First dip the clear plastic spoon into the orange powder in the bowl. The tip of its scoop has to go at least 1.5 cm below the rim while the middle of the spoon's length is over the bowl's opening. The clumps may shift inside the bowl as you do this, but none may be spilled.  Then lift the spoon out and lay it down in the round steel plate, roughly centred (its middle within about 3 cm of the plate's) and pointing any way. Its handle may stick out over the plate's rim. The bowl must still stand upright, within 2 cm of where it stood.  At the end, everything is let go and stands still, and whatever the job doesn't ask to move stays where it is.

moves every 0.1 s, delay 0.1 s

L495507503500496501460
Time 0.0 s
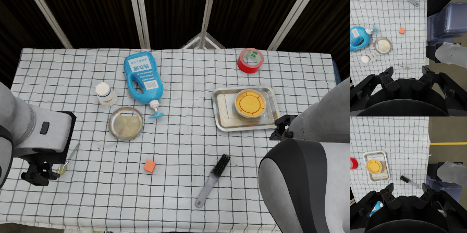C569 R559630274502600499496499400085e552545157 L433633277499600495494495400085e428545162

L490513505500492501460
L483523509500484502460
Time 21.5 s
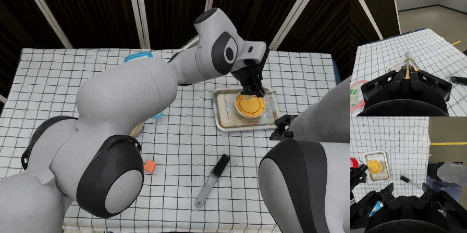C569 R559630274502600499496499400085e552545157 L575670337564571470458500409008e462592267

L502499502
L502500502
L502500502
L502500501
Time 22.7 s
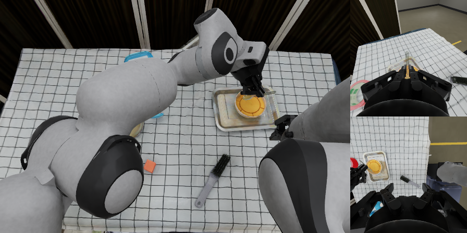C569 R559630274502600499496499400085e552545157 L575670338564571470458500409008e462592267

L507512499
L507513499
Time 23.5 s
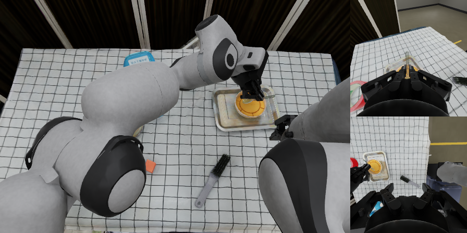C569 R559630274502600499496499400085e552545157 L576675336564571470458500409008e463594267

L507514502
L507513502
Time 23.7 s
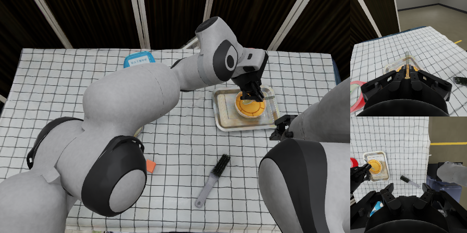C569 R559630274502600499496499400085e552545157 L576676336564571470458500409008e463594267

L506512503
L506513503
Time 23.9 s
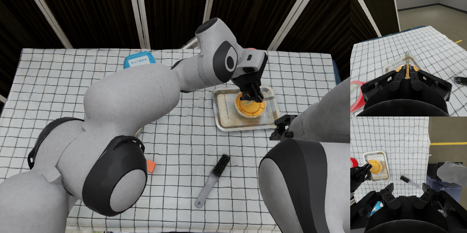C569 R559630274502600499496499400085e552545157 L576677336564571470458500409008e464595267

L506514503
L507514503
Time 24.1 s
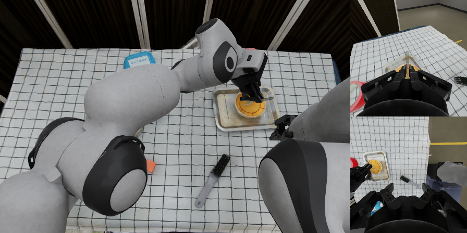C569 R559630274502600499496499400085e552545157 L576677336564571470458500409008e464595267

L507513503
L500500500500500500492
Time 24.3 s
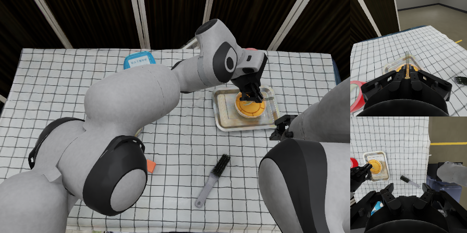C569 R559630274502600499496499400085e552545157 L576677336564571470458500409008e464595267

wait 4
L500491500
L500482500
L497460499501500503492
L494440498502500505492
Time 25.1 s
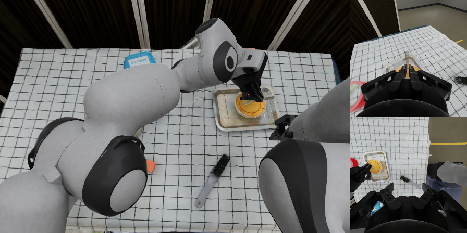C569 R559630274502600499496499400085e552545157 L576676336564571471458501409008e463594267

L479442494502500509492
L464453490502500512492
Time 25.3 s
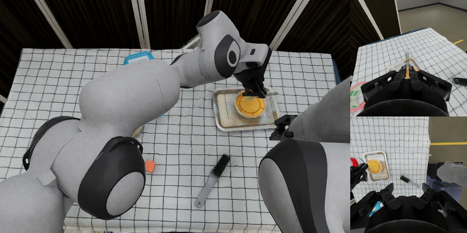C569 R559630274502600499496499400085e552545157 L577668337564571472458502409008e463590266

L452471487503500514492
L443491485503500514492
